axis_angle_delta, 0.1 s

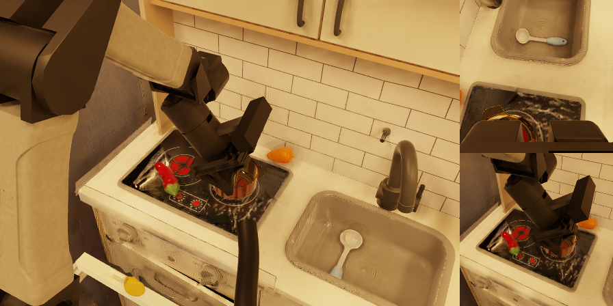R 367 -38 105, 15 -56 -81, -98 -17 -7, 3. Camera -87 -303 667, 64 37 -67, 50 -87 0

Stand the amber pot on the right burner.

position: 0.2 0.0 -0.2; rotation: 0.79 -0.27 0.55 0.1; gripper: 4.0
